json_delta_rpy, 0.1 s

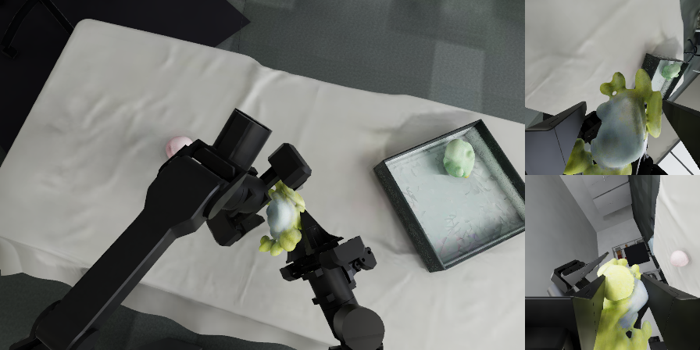R 417 -28 221, 78 62 9, -15 33 -93, 36. L 437 12 223, 23 -49 -84, 67 -55 50, 86. Camera 269 -3 844, 32 8 -94, 25 -97 0

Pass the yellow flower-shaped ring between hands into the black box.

{"right": {"position": {"x": 0.7, "y": -8.8, "z": -3.1}, "rotation": {"roll": -2.1, "pitch": -0.4, "yaw": -1.0}, "grip": 0.00}, "left": {"position": {"x": -1.1, "y": 5.4, "z": 5.9}, "rotation": {"roll": 0.0, "pitch": 0.4, "yaw": 0.7}}}
